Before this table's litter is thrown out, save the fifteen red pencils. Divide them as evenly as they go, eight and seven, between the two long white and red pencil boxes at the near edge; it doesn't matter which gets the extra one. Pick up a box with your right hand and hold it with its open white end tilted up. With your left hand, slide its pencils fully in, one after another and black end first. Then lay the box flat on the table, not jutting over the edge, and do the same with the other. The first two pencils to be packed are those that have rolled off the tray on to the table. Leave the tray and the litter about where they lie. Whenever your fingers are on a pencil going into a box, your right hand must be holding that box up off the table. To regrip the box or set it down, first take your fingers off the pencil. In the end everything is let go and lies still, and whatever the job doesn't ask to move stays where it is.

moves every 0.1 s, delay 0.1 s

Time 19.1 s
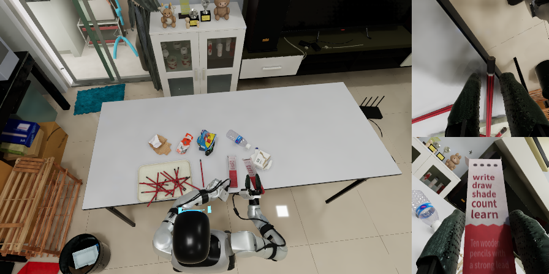C557 R557752357500470595569431478042e571747274 L502797345480597513454502411025e475736317

L486476506498500496509
L474475511496501492500
L463480516494502489500e447479515
L462484517493504486500e449481508
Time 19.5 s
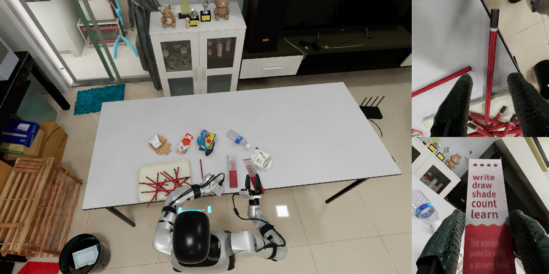C557 R557752357500470595569431478042e571747274 L493790350484598510457502410034e466733320

L463489517493504487500
L467492516494504487500
L479492513496504490500
L485492511497501492500
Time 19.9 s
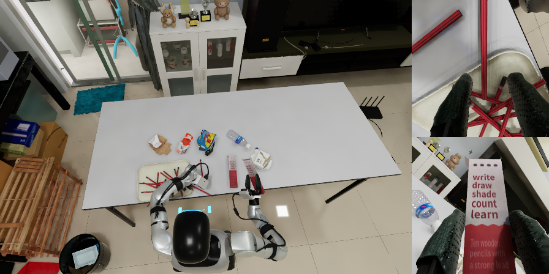C557 R557752357500470595569431478042e571747274 L477786356498600502455501411034e451728322

L495494506499501495500
L499496503500500497500
L501496502
L502496501
